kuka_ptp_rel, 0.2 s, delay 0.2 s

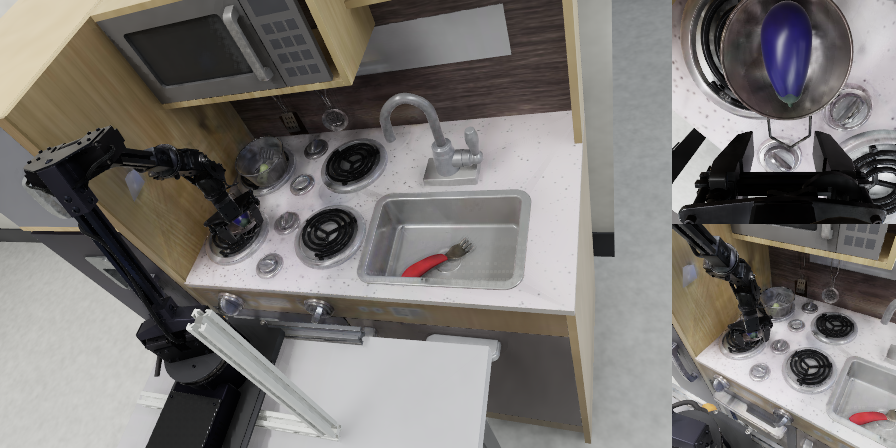R joints 19 15 33 1 44 150, 260 88 72, -3 -1 -100, 74 -68 -1, 49. Camera -206 -498 700, 53 46 -72, 26 -89 -37

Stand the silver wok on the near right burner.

PTP_REL {A1 0.18, A2 0.08, A3 -0.09, A4 0.01, A5 0.00, A6 0.18}
GRIP(50.2)
